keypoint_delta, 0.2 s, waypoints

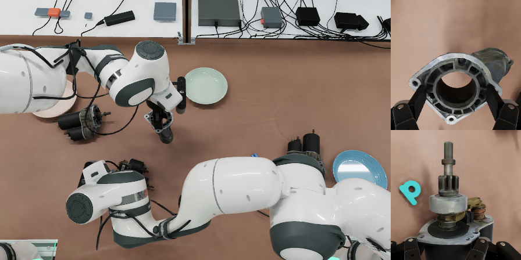R -218 909 270, 5 88 46, 29 -46 84, 63. L -106 833 481, -2 100 3, 3 3 -100, 79. Camera 951, 3 89 46, 100 -3 0

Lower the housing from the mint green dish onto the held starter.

R502447507516478544492510476 L498476500505496500503504476
